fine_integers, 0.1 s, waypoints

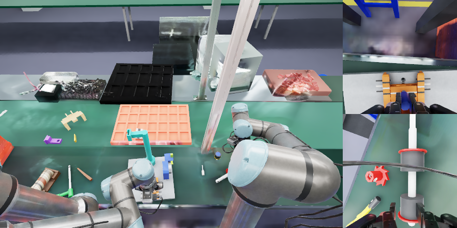R 460 -364 71, -39 -26 -89, 75 48 -47, 36. L 278 134 44, 12 1 -99, -11 99 0, 16. Camera -59 10 974, 68 4 -73, 5 -100 0
46033,-36365,7149,-13685,-25002,6221,3622,27779,13357,4420,-1603,30192,114,1556

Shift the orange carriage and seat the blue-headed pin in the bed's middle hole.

46066,-36408,7218,-13615,-25098,6117,3556,27778,13360,4843,-1555,30185,118,12
